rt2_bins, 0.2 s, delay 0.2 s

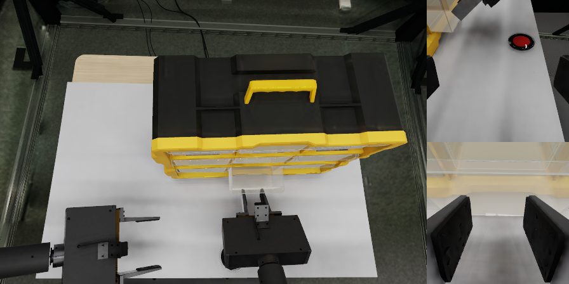R 442 -157 58, 77 2 -63, 3 -100 1, 36. L 347 60 105, 7 -88 -47, -100 -8 -1, 86. Camera 395 -39 693, 27 -4 -96, -1 -100 4

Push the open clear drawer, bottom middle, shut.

0 135 128 127 129 125 128 151 128 128 128 128 128 128 0
